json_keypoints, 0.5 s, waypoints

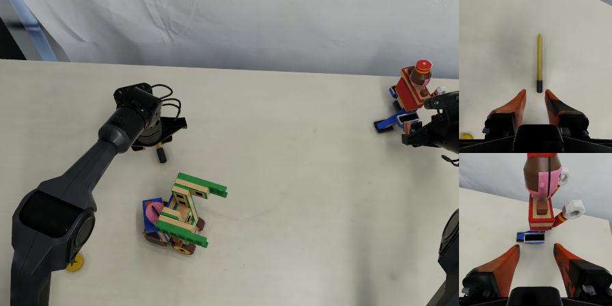R 540 -458 92, 67 20 -71, 29 -96 1, 66. L 471 157 85, 21 8 -97, 34 -94 0, 36. Camera -17 -42 989, 46 2 -89, 4 -100 0
{"right": {"points": [458.9, -482.3, 177.4, 527.0, -416.8, 91.7, 552.5, -499.4, 92.5]}, "left": {"points": [445.7, 147.2, 201.8, 480.5, 130.5, 84.8, 461.5, 183.2, 85.0]}}

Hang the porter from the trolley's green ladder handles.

{"right": {"points": [460.0, -482.4, 178.4, 527.1, -415.7, 92.6, 554.2, -499.0, 93.8]}, "left": {"points": [435.1, 131.3, 185.6, 473.2, 116.7, 69.5, 453.5, 167.8, 69.5]}}
